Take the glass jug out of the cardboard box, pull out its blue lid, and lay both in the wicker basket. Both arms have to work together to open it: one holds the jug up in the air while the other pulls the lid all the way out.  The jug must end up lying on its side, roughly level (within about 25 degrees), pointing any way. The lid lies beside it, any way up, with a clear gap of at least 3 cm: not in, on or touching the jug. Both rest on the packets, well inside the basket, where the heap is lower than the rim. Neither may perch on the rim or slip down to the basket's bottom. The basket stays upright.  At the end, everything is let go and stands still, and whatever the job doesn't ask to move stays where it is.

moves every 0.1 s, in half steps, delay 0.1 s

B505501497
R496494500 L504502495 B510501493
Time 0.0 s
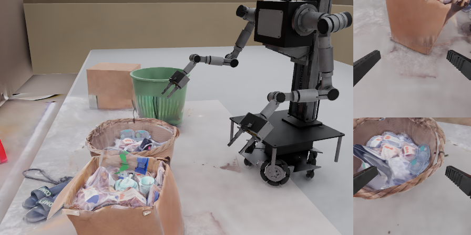C520 R482660785435571475464500593092e597614833 L567670603433569471463504593092e685616648 E500548

R496492500 L504502495 B515502489
R498496499 L503502497 B518502488
R496496499 B518503487
R496496500 B518503487
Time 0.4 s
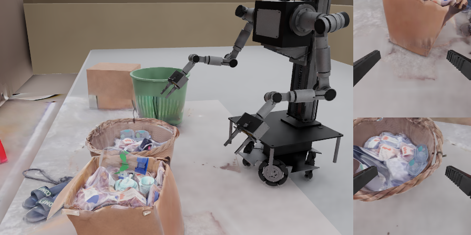C520 R479660787434572476465500594092e595614833 L561670603433569472465504593092e681616646 E500548

B518503487
B518503487
B518503487
B518504487
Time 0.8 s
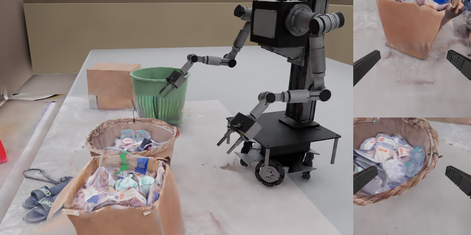C520 R476660790434572478468500595092e593614832 L553670604432569474467504594092e674616644 E500548

B518504487
B518504487
B518503487
B518503488
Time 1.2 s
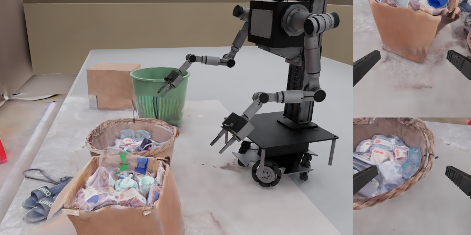C520 R473660793433572480471500596092e591614832 L544670605431569476470504595092e666616641 E500548

B518503487
B518503487
B518503487
B518503487
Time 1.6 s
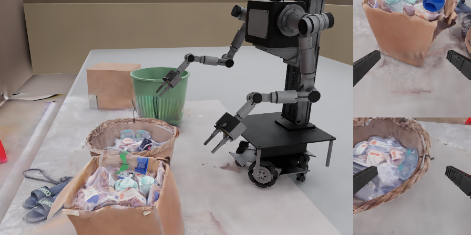C520 R470660796433572481473500596092e589614832 L537670606431569477472504596092e660616639 E500548

B518504487
B518504487
B518504487
B518503487
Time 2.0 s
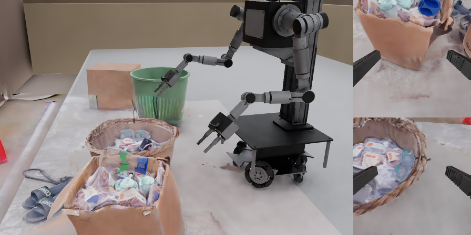C520 R467660798432572483476500597092e587614832 L529670607430569479475504597092e653616637 E500548

B518503487
B518503487
B518503487
B518503487
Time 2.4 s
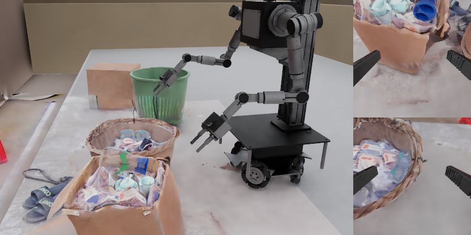C520 R464660802432572485478500598092e585614831 L521670609430569481477504597092e646616635 E500548

B518503487
B518503487
B518503487
B518503487
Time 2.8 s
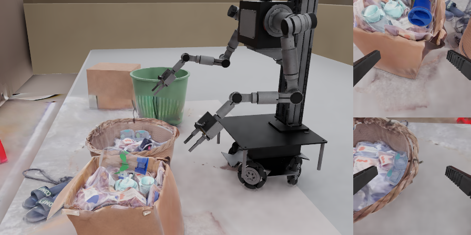C520 R461660805431572487481500598092e583614831 L513670610429569483480504598092e638616633 E500548

B518502487
B518502487
B518502487
B518502487
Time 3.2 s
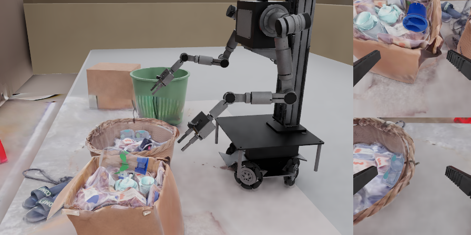C520 R458660808431572489484500599092e581614831 L504670612429569485483504598092e630616632 E500548

B518502487
B518502487
B519501487
B519501488
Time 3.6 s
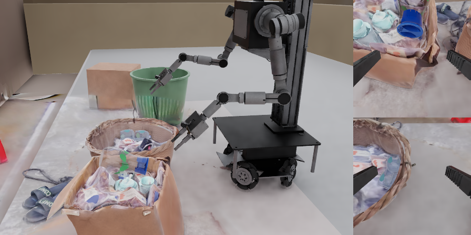C520 R456660811431572491486500599092e579614831 L497670614428569487485504599092e624616631 E500548

B519501487
B518501487
B518502487
B518502487
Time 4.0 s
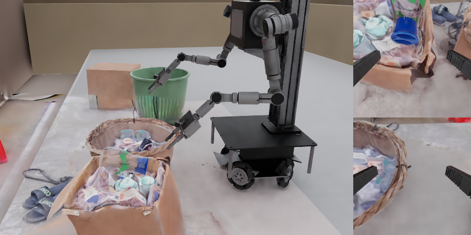C520 R453660814431572492489500599092e577614831 L489670616428569488488504599092e616616630 E500548

B518502487
B519502487
B519501487
B519501487
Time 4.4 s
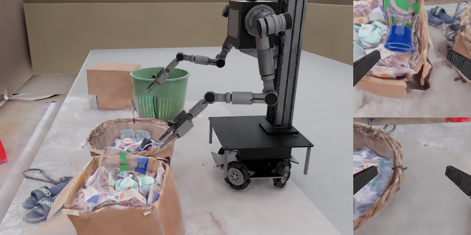C520 R451660818430572495492500600092e575614831 L480670619428569491491504600092e608616629 E500548

B518501487
B518501487
B518502487
B518502487
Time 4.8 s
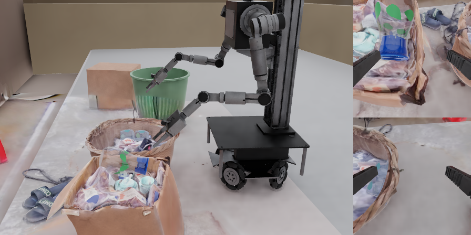C520 R449660821430572496494500600092e573614832 L473670622428569492493504600092e601616628 E500548

B519502487
B519502487
B519501487
B518501487
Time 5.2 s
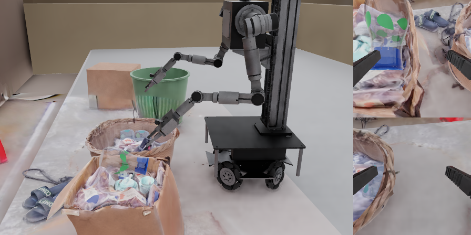C520 R446660825430572498497500600092e571614832 L466670625427569494496504600092e594616628 E500548

B518501487
B518502487
B518502487
B519502488
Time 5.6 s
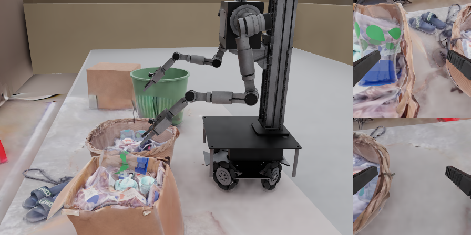C520 R444660829430572500499500600092e569614832 L458670628427569496499504600092e586616628 E500548

B519501488
B519501487
B518501487
B518502487
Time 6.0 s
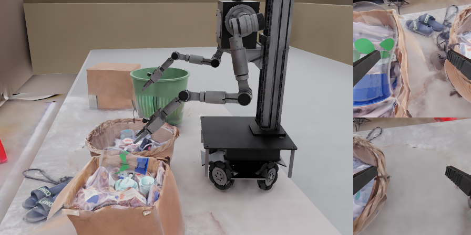C520 R442660832430572502502500600092e567614833 L451670632427569498501504600092e579616628 E500548

B518502487
B518502487
B519502487
B519502487
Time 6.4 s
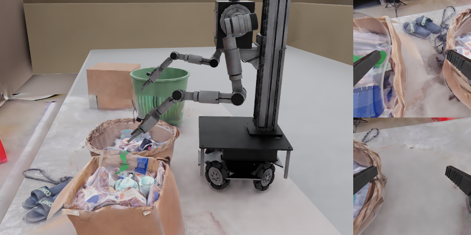C520 R440660836430572504505500600092e565614833 L443670635427569500504504600092e571616628 E500548

B519502487
B519501487
B518501487
B518501487
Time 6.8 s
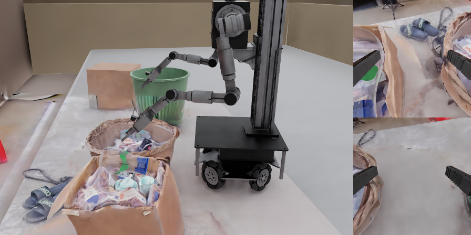C520 R438660840430572505507500600092e562614834 L436670639427569502507504600092e563616628 E500548

B518502487
B518502487
B519502487
B519502487
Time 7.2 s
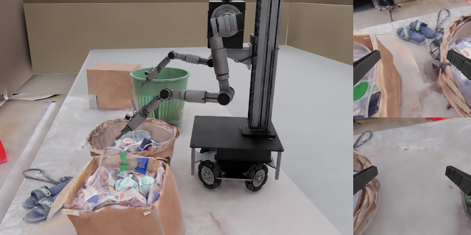C520 R436660844430572507510500599092e561614834 L429670643427569504509504599092e556616629 E500548

B514501491
B509500495
hold
hold
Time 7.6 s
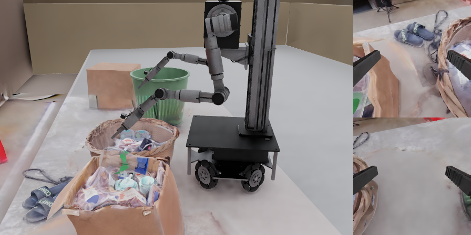C520 R435660847431572509512500599092e559614835 L424670646427569505511504599092e551616629 E500548

hold
hold
R508492481496506497500 L519496488501498492500
R517484460491514495500 L539492475500496484500
R523478443487520494500 L554490465501494478500
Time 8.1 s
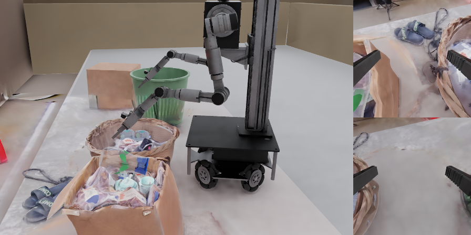C520 R436659845432573510516501599092e559614832 L426669645430571505510503599092e550615628 E500548

R526474436483522492500 L563488458500492472500
R527470428483524490500 L567488453500492470500
R531468424483526490500 L568490449502492469500
R530468422481526490500 L560496446502492469500
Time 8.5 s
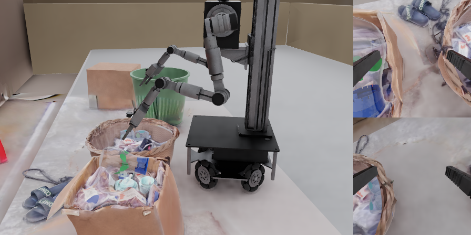C520 R443652829440579513537513592092e556613816 L442667634450586502504500600092e549614621 E500548

R530468422481526490500 L551504443500492472500
R530466422483526490500 L539512441501492476500
R530466422483524490500 L530520438501494476500
R530466422481524490500 L524522438501494478500
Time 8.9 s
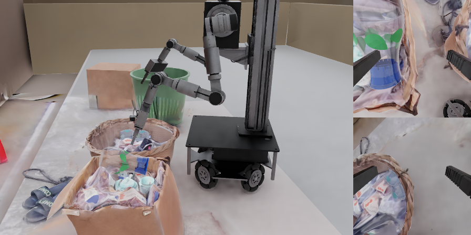C520 R449646814448585513554521582092e553610801 L451668623466594500499499600092e545612614 E500548

R530468422481526490500 L520524439501494478500
R528468422483526490500 L516522448501494480500
R530466422483526490500 L512516454500494486500
R530466422481526490500 L510512468501498490500
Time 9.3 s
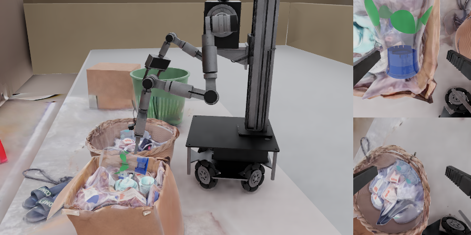C520 R456639798457590510571526566092e550603787 L455674611481598500495499600092e539609608 E500548

R530468422481526490500 L505508479501498492500
R526472434485522492500 L501504490
R521476445487516494500e489488489
R515484462492512497500e487502508
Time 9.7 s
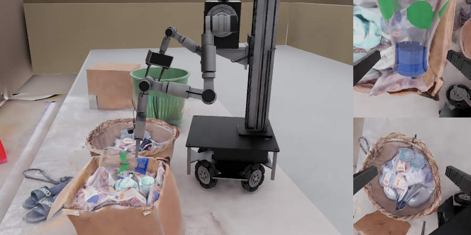C520 R462632782465593505583529548092e548596777 L456675607486599500493499600092e536608607 E500548

R509490477496508499500
R505494489
hold
hold
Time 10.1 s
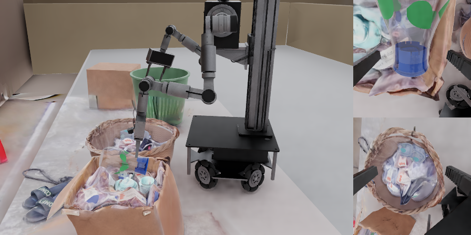C520 R464630778466594504586529542092e547596777 L456675607486599500493499600092e536608607 E500548

hold
L500508498500502500500
L499518496
L498528496500504500500
L498534496
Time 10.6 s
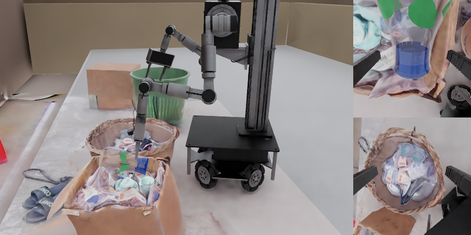C520 R464630778466594504586529542092e547596777 L456678606486599500494499600092e536608607 E500548

L498540496
L496546499
L494544499
L492540501
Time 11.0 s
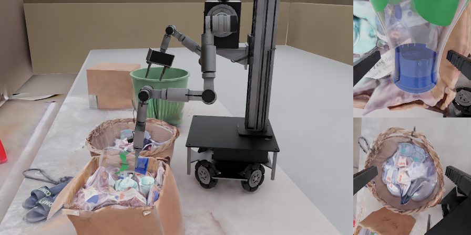C520 R464630778466594504586529542092e547596777 L455687605486599500495499600092e536608607 E500548

L494534501
L496526501
L496518501
L498512500
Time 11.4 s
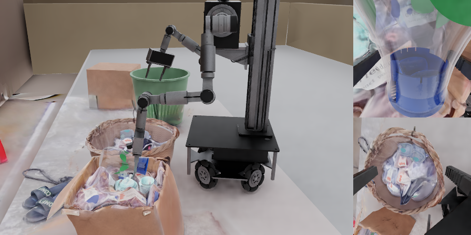C520 R464630778466594504586529542092e547596777 L454693605486599500495499600092e535608608 E500548

L498506500
hold
L500500498498502500460
L500500500498502500460
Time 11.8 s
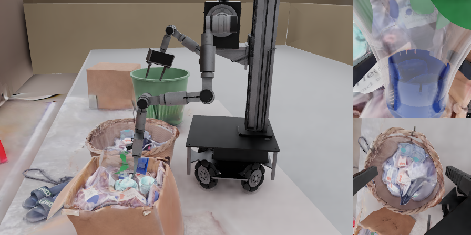C520 R464630778466594504586529542092e547596777 L454695605486599500496499600087e534608609 E500548

L500500500500500500460
L502502500500500500460
L500500500500500500460
hold
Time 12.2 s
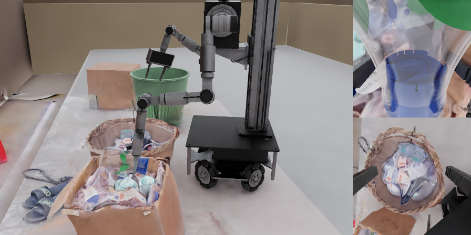C520 R464630778466594504586529542092e547596777 L454695605486599500496499600082e534608609 E500548

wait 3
L500490500499500496490
L502478500501500490490
L500470500500500488490
Re487512526 L498468500500500486490
Re484516530 L496460501501500480490
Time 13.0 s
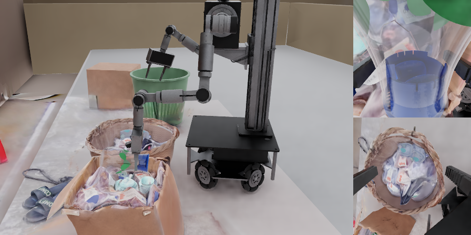C520 R464630778466594504586529542092e547596778 L455691605494600500497500600082e529606608 E500548

L496452499501500478490
L494446499501500476490
L496444501501498474490
Re487510524 L494442499501498474490
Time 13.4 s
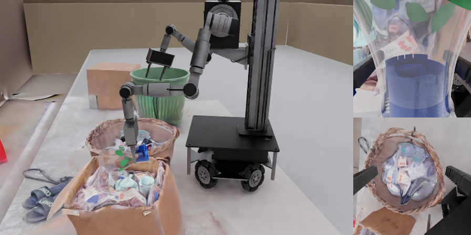C520 R464630778466594504586529542092e546598780 L455681605513599501497499600082e515600608 E500548

Re485510526 L496442501500500472490
L498438500501498474490
L498434500501498478490
L502432502502496482490
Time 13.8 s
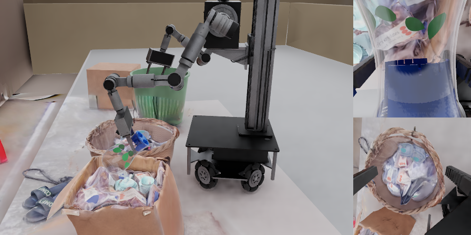C520 R464630778466594504586529542092e544599783 L456666605535594502495500600081e498589610 E500548

L506430501502496484490
L513432504502494486490
Re490506517 L511432511501492490490
Re490506517 L513442527501492492490
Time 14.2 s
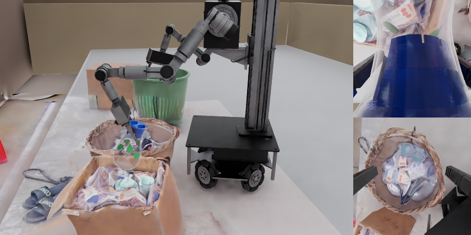C520 R464630778466594504586529542092e544599783 L458653606544590504492500600081e492583610 E500548

L511452539501488496490
L509464557502486498490
L507474572499486496490
L503488590500484498490
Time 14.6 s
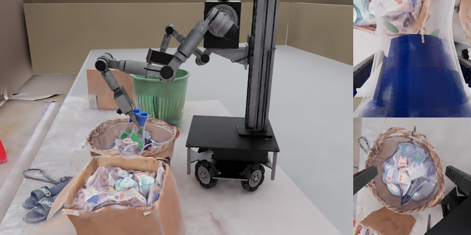C520 R464630778466594504586529542092e543600785 L460644615547588509481500598081e492584614 E500548

L499498605500482500490
L498504613502482500490
L496506615502480500490
R500492482496500499493e486496504 L496506615502480500490
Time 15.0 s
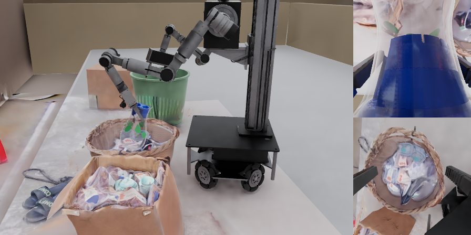C520 R464630778466594504586529542092e543599785 L460643638545588515467500594081e492589627 E500548

R502484468492502497493e481490496 L496506617500480500490
R502476455487502496485 L498506617500482500490
R503470445485502496487 L498504617502482500490
R502466439483502496482 L497506617502480500490
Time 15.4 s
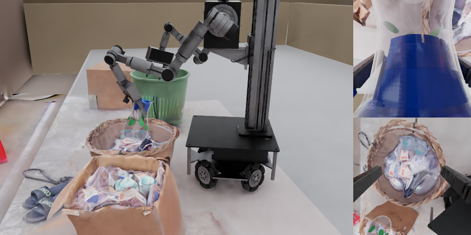C520 R464625769469595497587530538076e539596783 L459645666542588523451500587081e493591645 E500548

R504466435483502494486 L497506617500480500490
R504466435483502494481e476476489 L497504617500482500490
R504464435483502496485e475480495 L496504615502482500490
R502466439483500496481 L498504611502482502490
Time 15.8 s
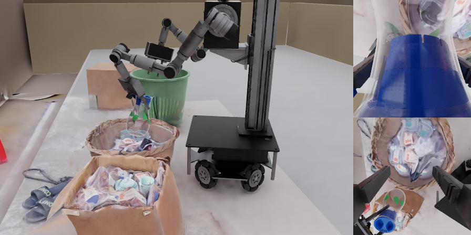C520 R465619756473595486589531533055e536591778 L458646688539588529439500580081e495591658 E500548

R502468437483500494485 L497504607500484502490
R501478439487502496486 L498506599500486500490
R499488444490502497490e488490500 L498504593502488500490
R496504450492500499493e487500510 L496502577500490500490
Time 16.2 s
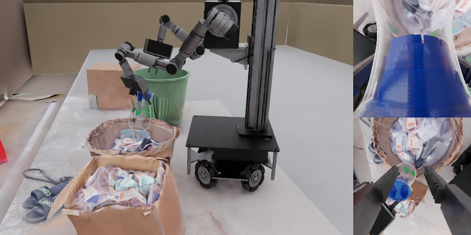C520 R466613743476594476591531529034e534586775 L457647711534588534430500571081e498588669 E500548

R490516455496500499495 L496500565500492500490
R491522463 L498500549
R492522471 L499500538
R493518479e488508518 L499500526500498500490
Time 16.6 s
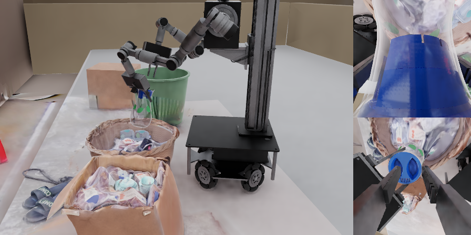C520 R464617735477594474591530527029e533586775 L457648723533587535427500568081e498585675 E500548

R496512486e483508524 L498498518
R498506496 L499500508
hold
hold
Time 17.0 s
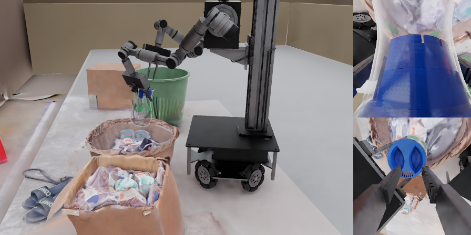C520 R463619732477594473591530527029e531587777 L457648727533588536426500568081e497583677 E500548

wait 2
R491514495504500498500
R480528488505500495500
R476536487505498495500
R478540485507498495500e471486512
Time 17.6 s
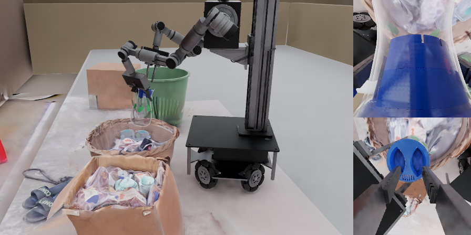C520 R461623730479595476592527529029e529585778 L457648727533588536426500568081e497583677 E500548

R482538488e478494515
R487536492
R491534493
R493532493
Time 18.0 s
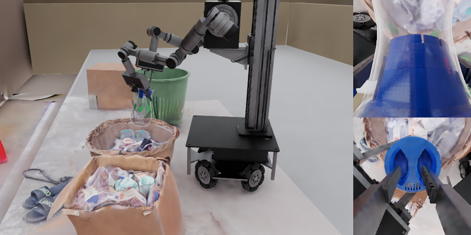C520 R457632727481596478592525530029e526583779 L457648727533588536426500567081e497583677 E500548

R495526495
R498518496
R498508498
Re493502509
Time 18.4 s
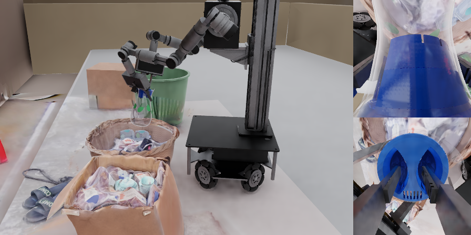C520 R456635726481596478592525530029e526584779 L457648727533588536426500567081e497583677 E500548

R500500500500500500472e493502509
R500500502500500500472
R500500500500500500483
R500502500500500500487
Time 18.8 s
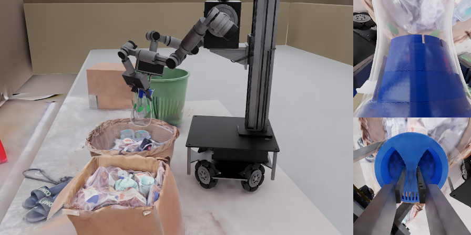C520 R456636726481596478592525530014e526585781 L457648727533588536426500567081e497583677 E500548

R500500500500500500488
R500500500500500500487
R502498502495500505490
R502494504489500509490
R505488505493500505490
R507482507
